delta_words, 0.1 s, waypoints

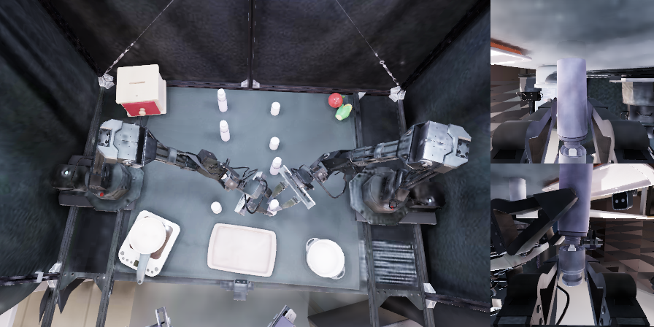R 88 876 159, -79 24 -56, 58 1 -81, 22. L 92 943 161, 80 37 -48, 52 0 85, 31. Camera 1015, 0 95 32, 100 0 0

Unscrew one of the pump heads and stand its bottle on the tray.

R right 1 up 19 near 1 ccw 1 close 22 L up 3 near 7 cw 2 tipright 1 close 31
